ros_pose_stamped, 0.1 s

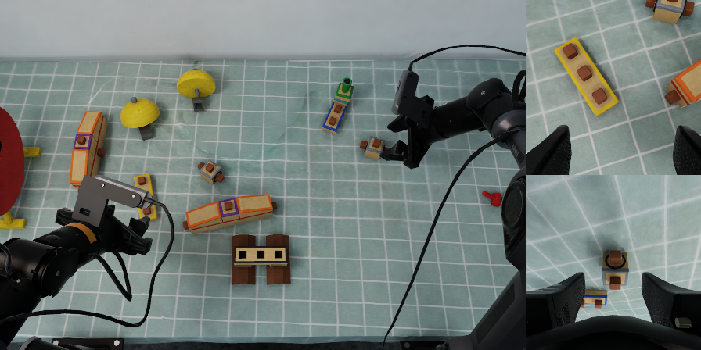R 414 -248 57, 17 47 -87, -95 32 -1, 58. L 224 219 149, 54 -19 -82, -34 -94 0, 55. Camera -7 -3 852, 40 0 -92, 1 -100 0
right_pose: {position: {x: 0.4143, y: -0.2483, z: 0.0572}, orientation: {x: -0.563, y: 0.786, z: 0.146, w: 0.210}}
right_gripper: {position: 0.0583}
left_pose: {position: {x: 0.2240, y: 0.2185, z: 0.1489}, orientation: {x: 0.940, y: -0.164, z: 0.294, w: 0.050}}
left_gripper: {position: 0.0547}

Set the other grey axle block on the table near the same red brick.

right_pose: {position: {x: 0.4129, y: -0.2461, z: 0.0558}, orientation: {x: -0.563, y: 0.785, z: 0.150, w: 0.210}}
right_gripper: {position: 0.0591}
left_pose: {position: {x: 0.2242, y: 0.2186, z: 0.1491}, orientation: {x: 0.940, y: -0.165, z: 0.295, w: 0.050}}
left_gripper: {position: 0.0555}
